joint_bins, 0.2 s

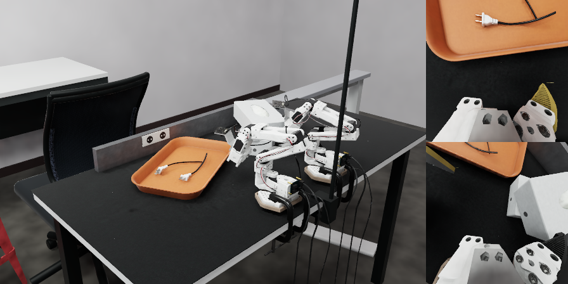R joints -17 -80 63 71 -61, 139 -79 104, 55 18 -81, 62 -74 26, 90. L joints -13 -62 70 59 -80, 139 133 59, 38 8 -92, 32 -94 5, 67. Camera -653 949 636, 67 -62 -40, -68 -73 0

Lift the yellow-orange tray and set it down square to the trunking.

119 153 110 122 149 135 125 137 121 127 152 109
